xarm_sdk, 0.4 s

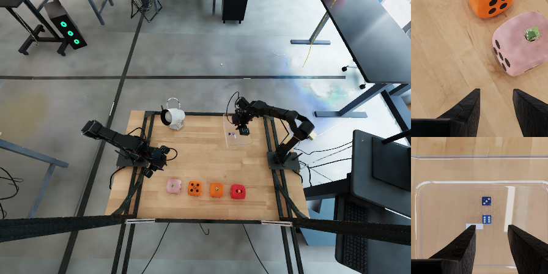R 201 -185 119, -3 34 -94, 99 11 1, 27. L -92 260 154, -24 -43 -87, -87 50 0, 27. Camera -319 29 1056, 42 -1 -91, 2 -100 1
right.set_servo_cartesian([200.6, -185.5, 118.8, 179.5, -19.8, 96.7])
right.set_gripper_position(285)
left.set_servo_cartesian([-91.6, 259.8, 153.8, -179.7, -29.3, -120.0])
left.set_gripper_position(286)

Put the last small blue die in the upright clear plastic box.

right.set_servo_cartesian([146.8, -209.0, 142.7, 179.9, -22.5, 92.3])
left.set_servo_cartesian([-89.3, 261.1, 154.5, -179.7, -29.7, -121.7])
left.set_gripper_position(284)
